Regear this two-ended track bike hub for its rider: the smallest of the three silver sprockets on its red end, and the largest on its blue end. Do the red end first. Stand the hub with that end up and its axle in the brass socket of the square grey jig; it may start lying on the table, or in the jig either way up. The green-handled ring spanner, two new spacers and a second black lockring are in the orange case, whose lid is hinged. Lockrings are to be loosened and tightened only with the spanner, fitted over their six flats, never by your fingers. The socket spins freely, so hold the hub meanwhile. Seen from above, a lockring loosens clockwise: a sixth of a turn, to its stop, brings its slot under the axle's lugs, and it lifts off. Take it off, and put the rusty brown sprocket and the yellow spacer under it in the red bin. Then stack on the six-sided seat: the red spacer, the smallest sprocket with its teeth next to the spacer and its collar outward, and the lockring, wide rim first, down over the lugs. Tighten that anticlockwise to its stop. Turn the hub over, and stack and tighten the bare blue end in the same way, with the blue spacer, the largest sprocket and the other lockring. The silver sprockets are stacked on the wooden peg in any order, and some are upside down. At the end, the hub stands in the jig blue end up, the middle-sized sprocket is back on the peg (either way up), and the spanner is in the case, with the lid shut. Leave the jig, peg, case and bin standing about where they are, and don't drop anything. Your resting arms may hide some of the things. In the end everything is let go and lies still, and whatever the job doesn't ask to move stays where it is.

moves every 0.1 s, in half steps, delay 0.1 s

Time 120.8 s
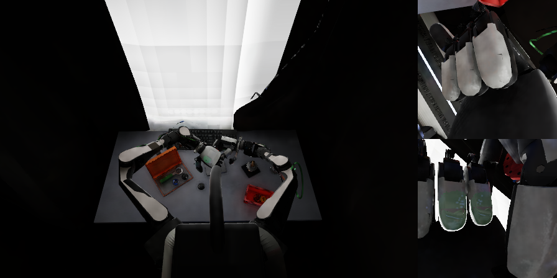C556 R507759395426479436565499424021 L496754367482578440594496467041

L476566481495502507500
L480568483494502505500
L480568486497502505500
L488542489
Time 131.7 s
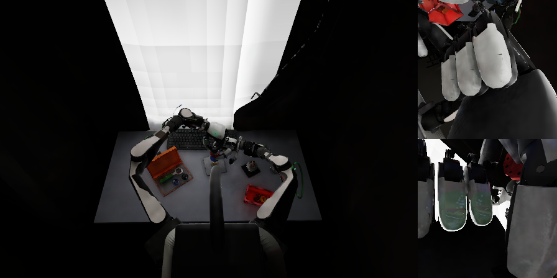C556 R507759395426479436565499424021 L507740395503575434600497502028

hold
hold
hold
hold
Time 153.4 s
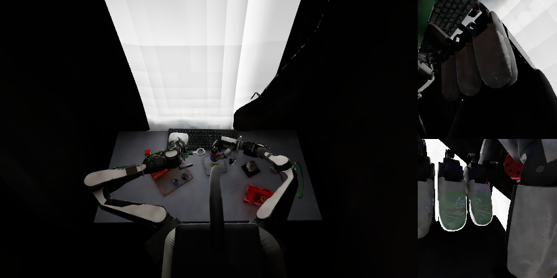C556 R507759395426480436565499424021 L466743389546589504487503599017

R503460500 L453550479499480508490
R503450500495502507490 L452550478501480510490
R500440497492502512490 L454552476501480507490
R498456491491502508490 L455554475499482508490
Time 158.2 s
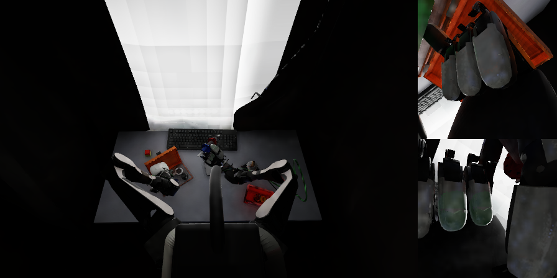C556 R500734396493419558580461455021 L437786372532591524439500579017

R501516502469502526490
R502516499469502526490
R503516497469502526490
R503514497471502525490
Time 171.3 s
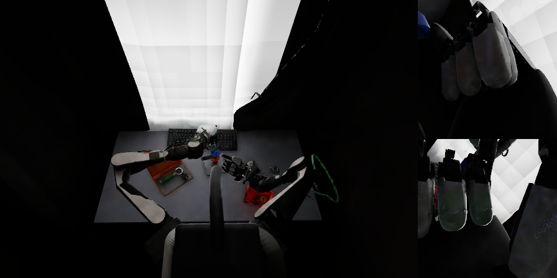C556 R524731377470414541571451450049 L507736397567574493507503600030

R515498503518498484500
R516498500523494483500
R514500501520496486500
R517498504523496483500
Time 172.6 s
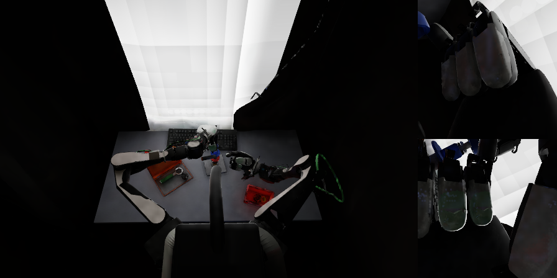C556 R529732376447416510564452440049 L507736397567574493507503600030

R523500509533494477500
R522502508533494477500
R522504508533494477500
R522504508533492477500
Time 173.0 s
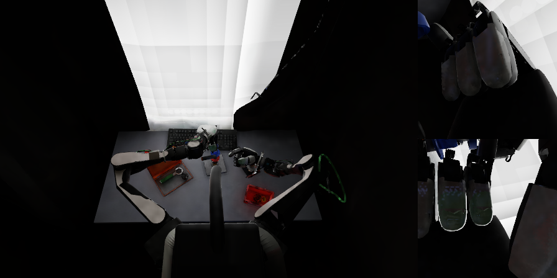C556 R532733376435425490560457433049 L507736397567574493507503600030

R524506506533492474500
R522506508535492476500
R522508508533492477500
R523508509533492477500
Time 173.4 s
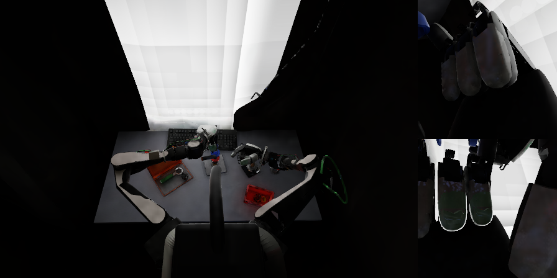C556 R536735376425440470558463427049 L507736397567574493507503600030

R522510508533494477500
R523512509533494477496
R523512509532492476500
R522514510532492476500
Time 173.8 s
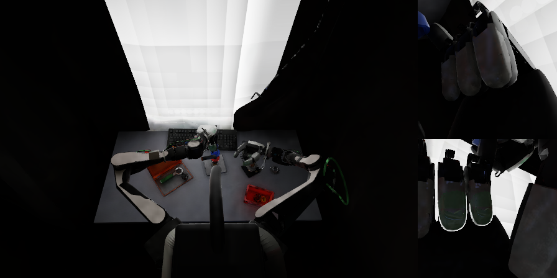C556 R539738377420461455557471423049 L507736397567574493507503600030

R522514510533492477500
R522514510532492478500
R523516509532492478500
R525516511533492477500
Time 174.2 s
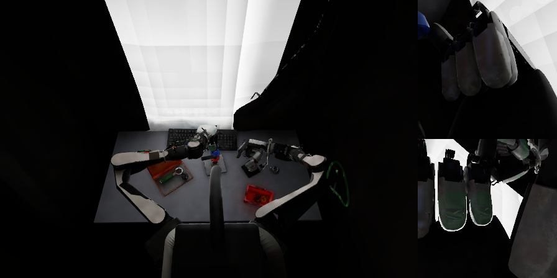C556 R543741378419485443559479422049 L507736397567574493507503600030

R523516512530492477500
R523516512530492477500
R522518510532490478500
R522518510532490478500
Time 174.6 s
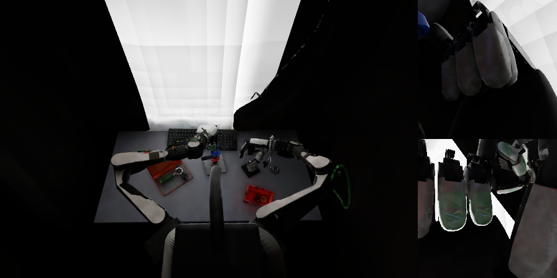C556 R548746380422511438561487422049 L507736397567574493507503600030

R521516509530490480500
R521516509529490478500
R522516510529490478500
R520516512529490478500
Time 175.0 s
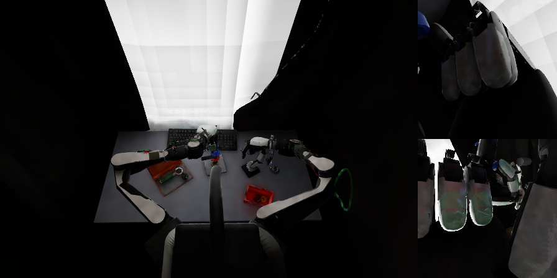C556 R552750382431536437565494424049 L507736397567574493507503600030

R520516512529490478500
R520516512529488478500
R520516512529488478500
R519514513530488477500
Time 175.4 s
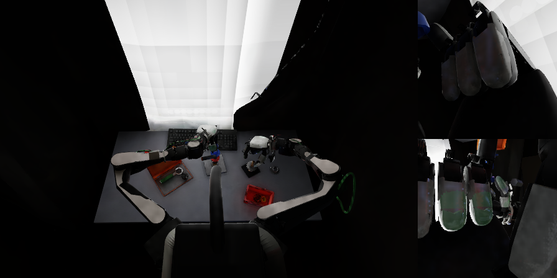C556 R557754385443558442571498429049 L507736397567574493507503600030

R519514513529490478500
R519514513529490478500
R519514513527488477500
R513524510521490482500
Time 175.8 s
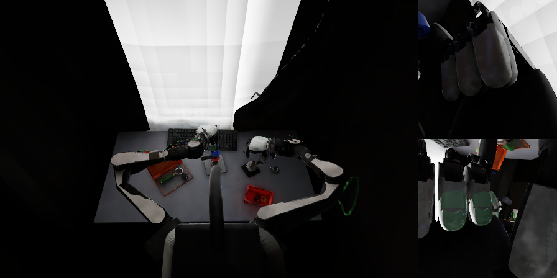C556 R561758388459577452576500435049 L507736397567574493507503600030

R508534506515494487500
R503528497505498493500
R499530493
R496528495
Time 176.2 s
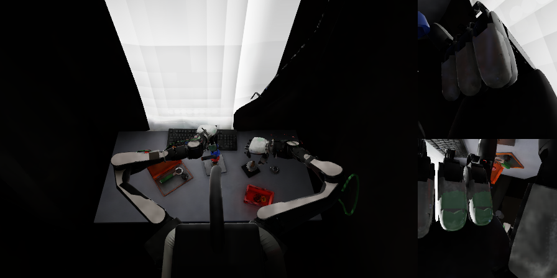C556 R563762390468586460579500438049 L507736397567574493507503600030

R495530494
R499526496
R500522497
R500518497
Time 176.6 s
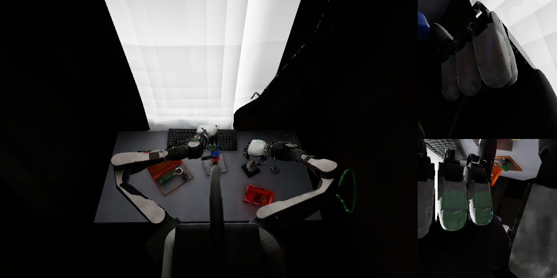C556 R563767389468585459579500439049 L507736397567574493507503600030

R499516498
R499516498
R499518498
R500514497
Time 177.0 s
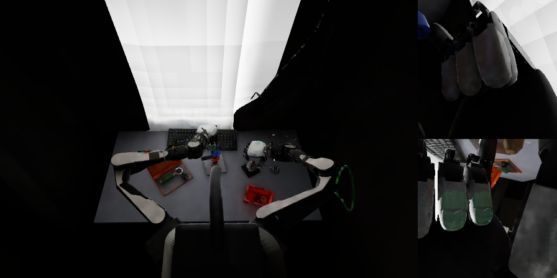C556 R563769389468585459579500439049 L507736397567574493507503600030

R499508496
hold
hold
hold
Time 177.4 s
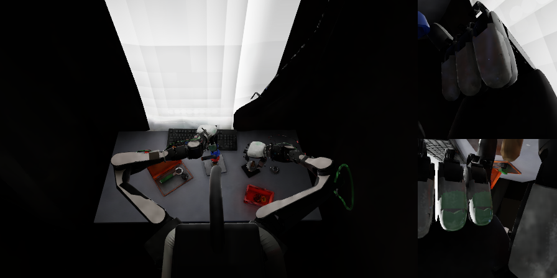C556 R563771389468585459579500439049 L507736397567574493507503600030

R500502500 L500500497
R500504500 L500502497
R499512498 L502506496501496502490
R499516498 L502508493503494503490
R500522497 L502514493503496503490
R499524498498498501500 L506518492
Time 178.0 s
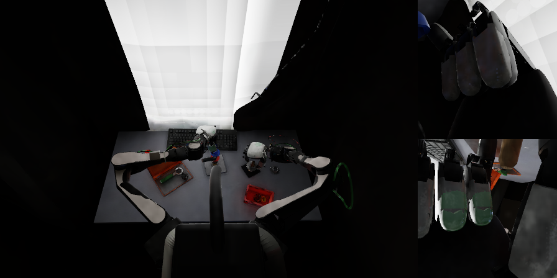C556 R562773389468585459579500439049 L507737396566575496504502600030

R499520498 L503520495501496502490
R499514498 L500520497501494502490
R500508500 L502514496
R501504502500502500470 L502510496
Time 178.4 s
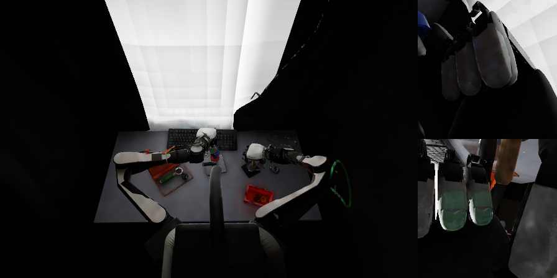C556 R562776389468585458580500439049 L507740396566575498501501600030

R501502502500500500470 L503508497
R500502500500500500479 L503508500500508500490
R500502500499500498491 L503508500500516500490
R502502499499500498492 L501508502500508500490
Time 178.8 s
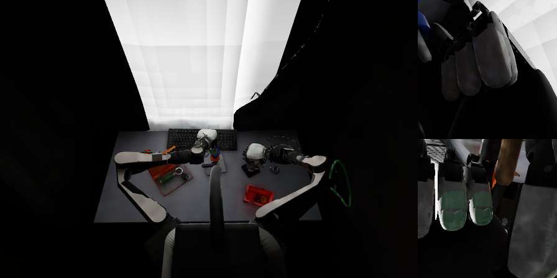C556 R562776389467585458579501439031 L508741395566575496505501600030

R499502498500500500492 L495508504500496500490
L495508504500492500490
L500508500
L502504499
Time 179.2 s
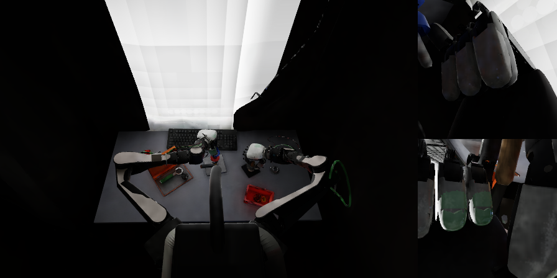C556 R562776389467585458579501439031 L507743395566575496504501600030

hold
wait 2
L500504500500500500504
L502508499
L502516499500500500507
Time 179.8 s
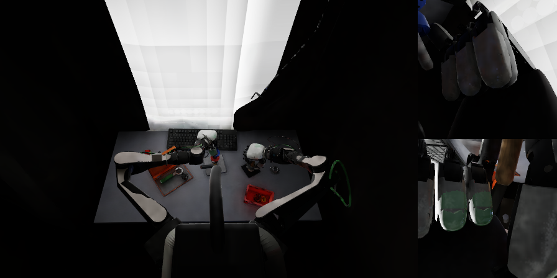C556 R562776389467584458579501439031 L507743395566575496504501600030

L502524499
L500522500500500503514
L499518498
L502508499500500500507
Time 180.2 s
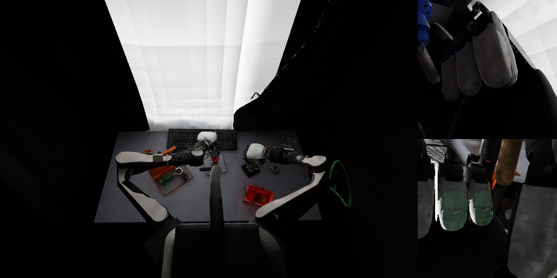C556 R562776389467584458579501439031 L507747395566575496504501600031

L500504500500500500505
L500498500500500500511
L500496500500500500511
R501496502 L500480500500500500510
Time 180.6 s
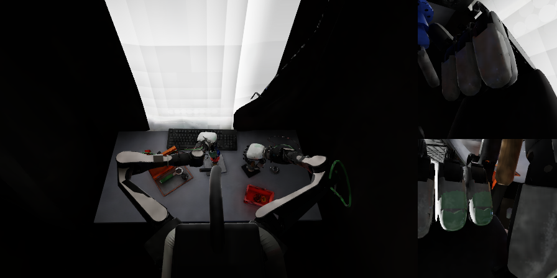C556 R562776389467584458579501439031 L508747395566575496504501600035

R501492502 L500464503500500500508
R501478502 L501446504500500497506
R501464502 L501436504500500497505
R500446500 L500434503502498499505
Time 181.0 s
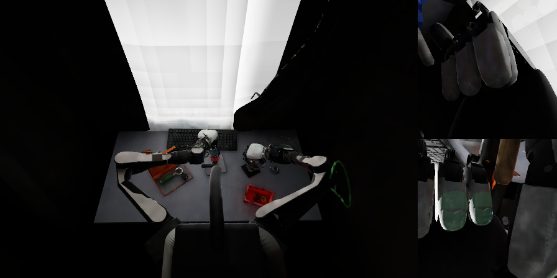C556 R562775388468584457579499439031 L508741395565576496505502600039

R501432504 L500434503502498499505
R499424508 L489460499500496500505
R498424510 L476484497500494503500
R483428511505496503490 L458524491499492508500
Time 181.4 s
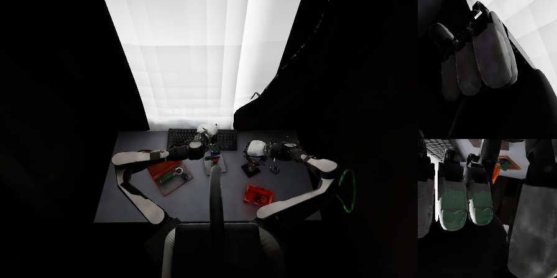C556 R562765388468584455579498439031 L507731395565576497503501600040

R470434515507494505490 L448546489499492511500
R468450514507494505490 L453548488499494511500
R456454513506494508490 L455550483499494511500
R448452513504494507490 L453552482500492513500
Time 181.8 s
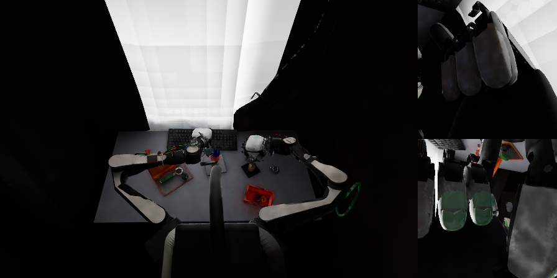C556 R557755389467583456580500440031 L499738393560580500499501600040

R449456514505494506490 L458550481499494511500
R444454514507492505490 L455552478498494513500
R441452511504494505490 L452554478500494513500
R447456511504494505490 L456550479499494511500
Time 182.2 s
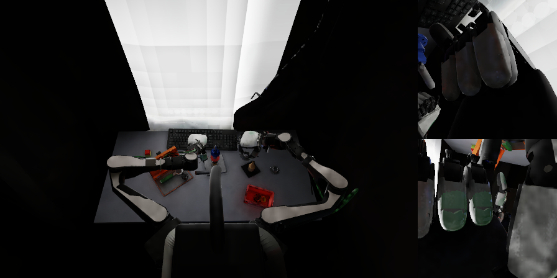C556 R548748391466583455581502442031 L491747390555584502495501600040

R444454511504492505490 L454550476498494513505
R442450509503492503490 L451552476498494513505
R444454508505492503490 L457548477499494511500
R441454505504492502490 L455548475499494511500
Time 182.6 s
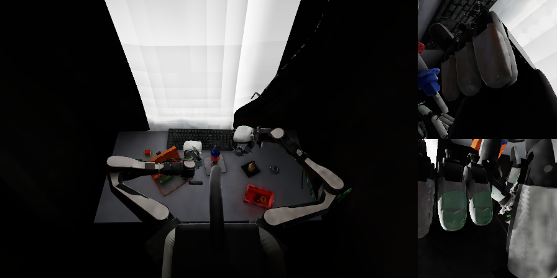C556 R539741394465582455582504443031 L483757386548587504490501600041

R440452504 L452550475500494513500
R446454507503494500490 L454548476498496513500
R440458506504494499490 L452548475498496513500
R439464505 L454548476499494511500
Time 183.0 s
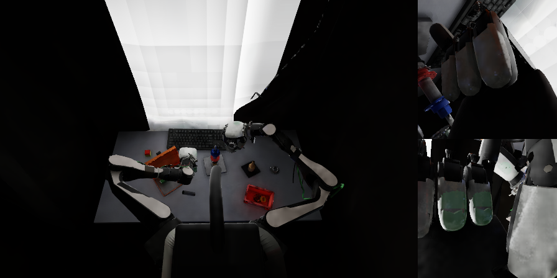C556 R528733395466582454583504445031 L475766381542591505487501599041

R442468502503494497490 L454546476499494511500
R446478498502494496490 L462542480498496510500
R455486499 L474534485498498507500
R463490500 L481528490
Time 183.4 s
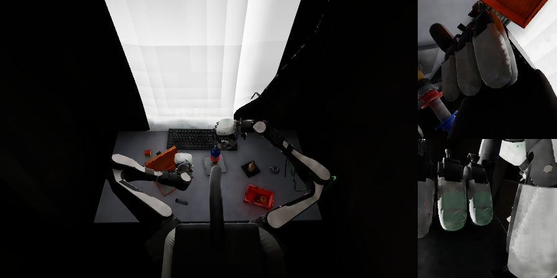C556 R518729395468583454585503447031 L468774377537593506483500599041

R472492500500498497490 L484522493500500503500
R479492500 L485518494501500504500
R483494499 L488516495
R487494500 L495514497
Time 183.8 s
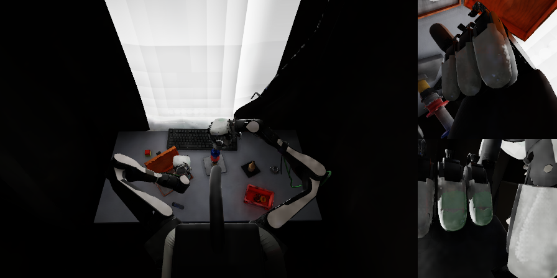C556 R512728395471584454585501448031 L465778376535594506483500599041

R487496500500500497490 L497512497
R487496500 L496512498
R486496499 L496512498498498501500
R492496499 L497510500
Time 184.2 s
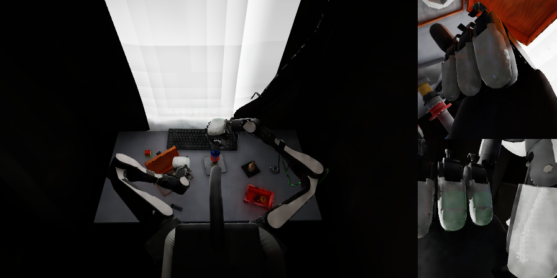C556 R509728395472584454586500448031 L464780376534594506483500598041

L500504500
R503498500
R504498499
R504498499
R504498499
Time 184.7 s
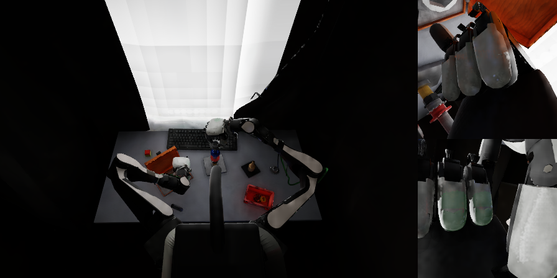C556 R508728395472584454586501448031 L464780376534594506482500598041

hold
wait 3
R501504502 L500502500
R501508502 L500504500
R501518502500500503490 L500510503500502500496
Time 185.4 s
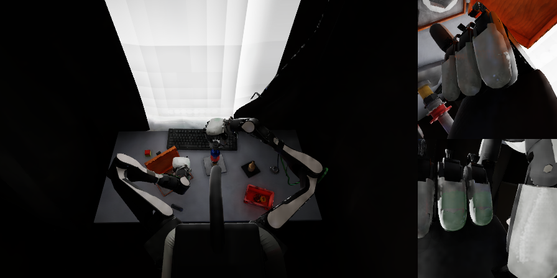C556 R508727395472584454586501448031 L464781376534594506482500598041

R503524500 L498512501
R503522497 L498510501
R502520499498500501490 L500510500
R500518500 L501512502
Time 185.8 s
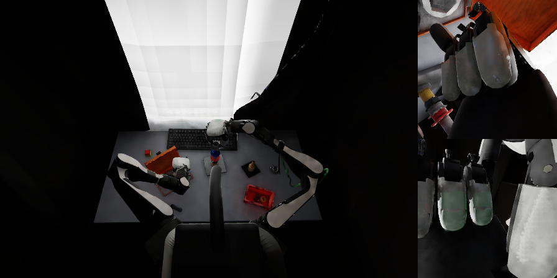C556 R508730396471584455586502449031 L463782376533594506482500598041

R502520499497500503490 L501512502
R502518499 L500510500
R502516499 L500512500500502500493
R503514500498500501490 L500514500500500500493
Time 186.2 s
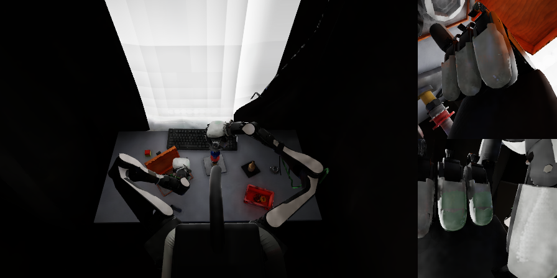C556 R508733395470584454586503449031 L463784376533594506482500598041

R503510500 L502512499500500500494
R503506500 L503508500
R501504502 L503504500500500500483
L500500500502500499483
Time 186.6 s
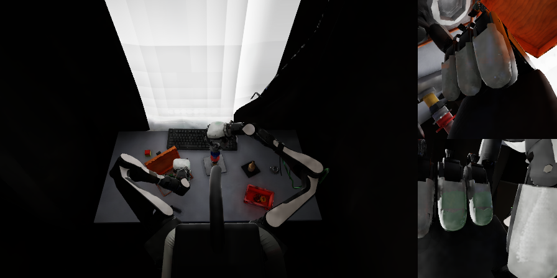C556 R508734395470583454586504450031 L463786376533594506483500599033

L500500500502500499488
L500500500500500500493
L500500500500500500493
L500500500500500500493
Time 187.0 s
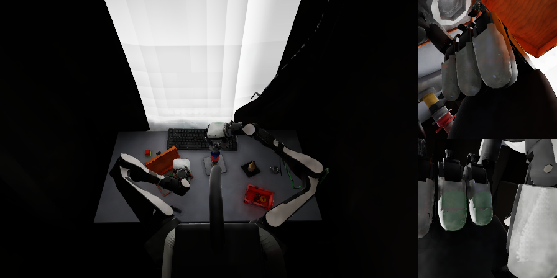C556 R508735395469583454586503449031 L464786376534594506483500599028

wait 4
L500496500
R501502502 L500490500
R500506500498500501490 L500474500
R502508499 L500464500
R502506499 L500470503
R502512499 L500476503
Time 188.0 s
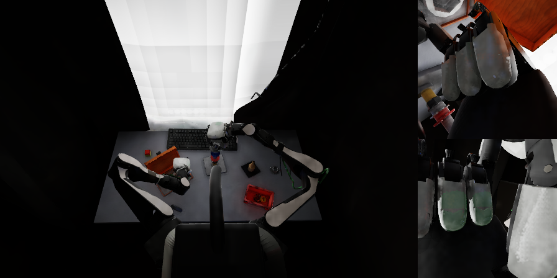C556 R508736395469583453586504450031 L464782376533594506483500599028

R501516502498500501490 L498476501
R502520499498496501490 L500482500
R500520500497494500490 L498492501
R499514498
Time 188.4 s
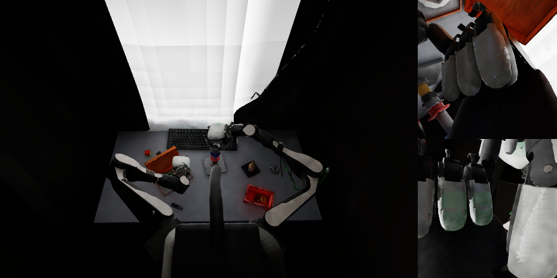C556 R508738396469583453587504451031 L464779376533594506483500598028

R499510498
R498508494
R499508496500506500490
R500508497500514500490
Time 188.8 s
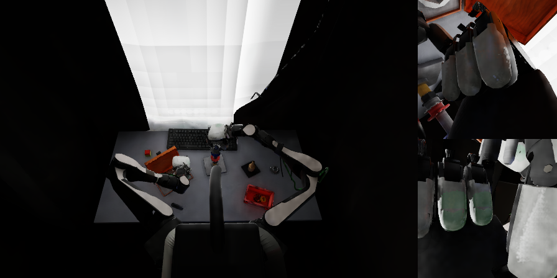C556 R509740396469582452587503450031 L464779376533594506483500598028

R499508498501508502490
R501508502503498500490
R502508499500494500490
R499506496
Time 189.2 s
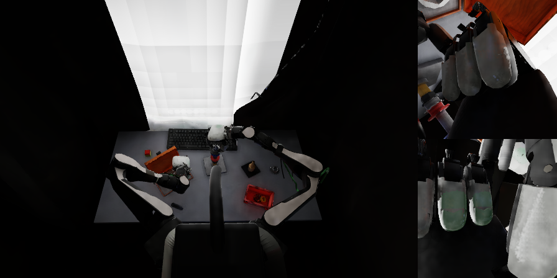C556 R508742396467582454585504448031 L463779376533594506483500598028

R500504497
hold
hold
hold
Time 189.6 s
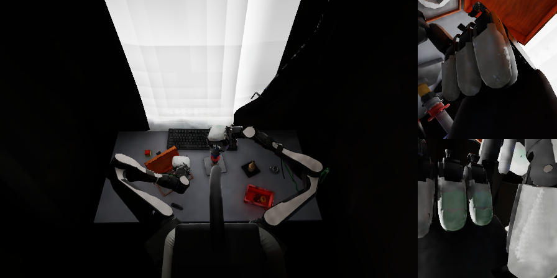C556 R509742396468582453585504448031 L463779376533594506483500598028

R497502500500498500505
R497506500
R499508498499500498514
R499508498
R500504500500500500508
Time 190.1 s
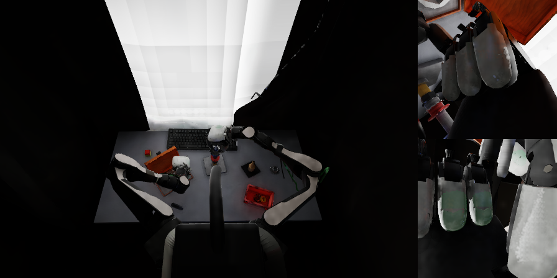C556 R508743396468582452586504449031 L464779376533594506483500598028

R500502500500498500506
R501496502500500500510
R501490502500500500510
R501472502502500499509
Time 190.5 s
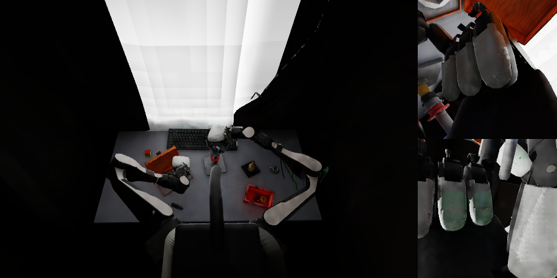C556 R508744396468582452586503449035 L464779376533594506483500598028

R500454503503500500507
R500438506506498500506
R500432503503498500505
R504446507497500503505
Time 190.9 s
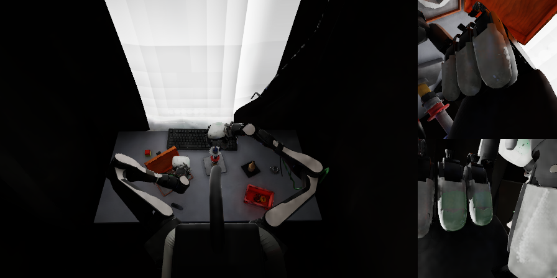C556 R508736395468581451586503448038 L464779376533594506483500598028

R505460512492500506505
R509488516483504511506
R511510519476506515506
R512520521470508517506
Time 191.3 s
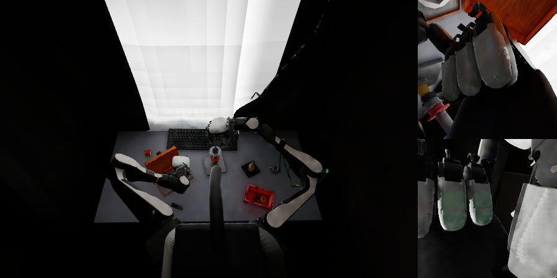C556 R509729397463576446585504448039 L464779376533594506483500598028

R516530518467508517506
R516530518469510519506
R514532517467510520506
R516534515469508519506
